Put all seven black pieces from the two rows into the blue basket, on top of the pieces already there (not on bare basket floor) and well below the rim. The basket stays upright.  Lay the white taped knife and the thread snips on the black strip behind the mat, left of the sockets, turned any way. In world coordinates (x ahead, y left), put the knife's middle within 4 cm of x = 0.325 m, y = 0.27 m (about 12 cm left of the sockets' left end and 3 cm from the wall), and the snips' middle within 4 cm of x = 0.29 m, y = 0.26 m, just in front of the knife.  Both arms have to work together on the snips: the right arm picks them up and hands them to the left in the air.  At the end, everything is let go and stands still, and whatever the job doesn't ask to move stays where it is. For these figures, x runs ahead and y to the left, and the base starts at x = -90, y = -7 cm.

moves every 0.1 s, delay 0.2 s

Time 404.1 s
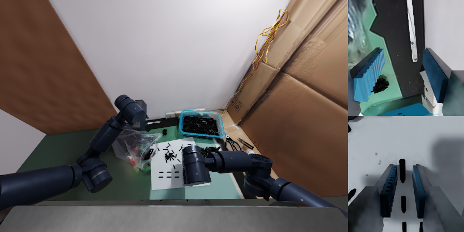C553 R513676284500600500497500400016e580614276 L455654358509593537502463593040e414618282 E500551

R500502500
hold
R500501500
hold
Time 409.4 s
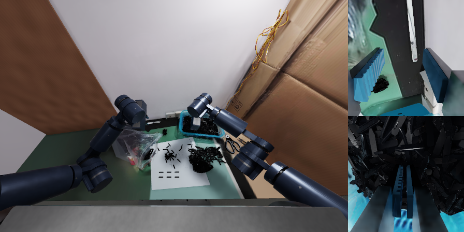C553 R532667362494597523480522404004e577600288 L455654358509593537502463593040e414618282 E500551

R500500500500500500505
hold
hold
hold
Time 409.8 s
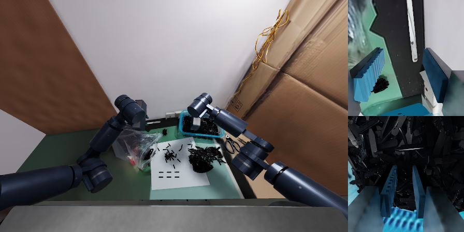C553 R532667362494597523480522404016e577600288 L455654358509593537502463593040e414618282 E500551

R496479487497498499500
R492459474495496498500
R489457468495496498500
R487461464494496498500
R492478479496497498500
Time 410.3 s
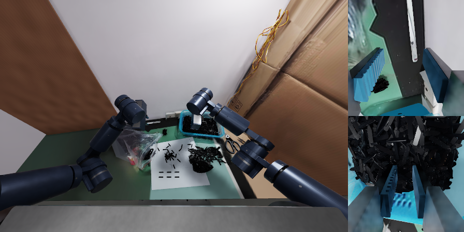C553 R529655353496598518486517402016e576598289 L455654358509593537502463593040e414618282 E500551

R498495496
hold
hold
hold
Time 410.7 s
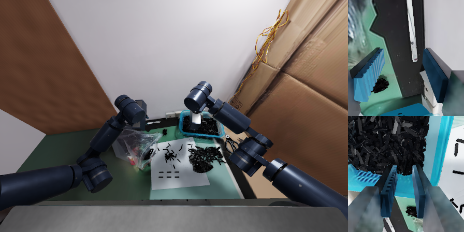C553 R526649348497599514488514402016e574596290 L455654358509593537502463593040e414618282 E500551

R497502495e501503498
R487508483e499508495
R475517465e498513490
R468525447499499499500e497517487
R466532430497497499500e495518484
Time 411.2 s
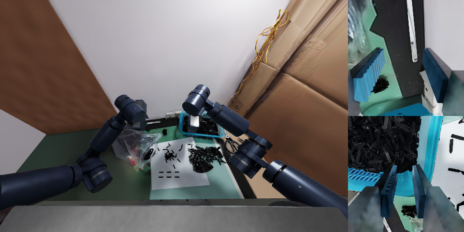C553 R520652341497599514487514402016e573599287 L455654358509593537502463593040e414618282 E500551

R467536415494495499500e494519482
R474536408492495498500e493518481
R483532411493495497500e494516482
R491524427494495497500e495512486
